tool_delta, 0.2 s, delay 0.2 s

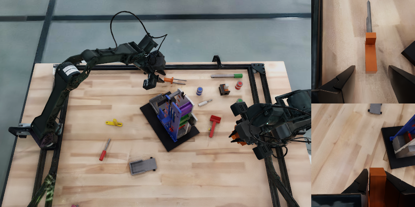R 251 823 261, -56 82 -13, -37 -11 92, 12. L 20 1002 606, 65 76 -9, -14 0 -99, 37. Camera 1041, -1 90 43, 100 1 0

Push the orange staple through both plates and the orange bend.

R500500500500500500488 L501499509500500501501
